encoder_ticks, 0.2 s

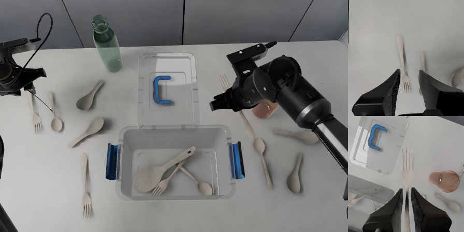R joints 23 98 -80 -1 59 6, 364 -155 188, 29 10 -95, 31 -95 0, 15. L joints 14 130 -108 -1 66 -2, 471 419 90, 12 5 -99, 29 -96 -1, 32. Camera 45 10 834, 40 -2 -92, -5 -100 0
2310,3162,1142,2033,2722,2111,15,2202,3523,820,2035,2804,2029,32

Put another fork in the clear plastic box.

2310,3162,1141,2033,2722,2111,0,2216,3535,796,2029,2812,2021,32
